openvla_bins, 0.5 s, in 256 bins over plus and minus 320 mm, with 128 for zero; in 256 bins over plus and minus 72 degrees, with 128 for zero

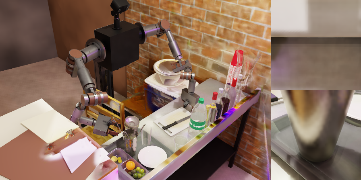R -116 256 1736, 96 27 3, -13 55 -82, 72. L 405 140 2032, 1 83 56, -58 -45 67, 72. Base. Camera 1283, 0 -83 -56

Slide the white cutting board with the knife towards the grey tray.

128 128 128 128 128 128 255 117 131 125 128 126 127 255 128 128 128
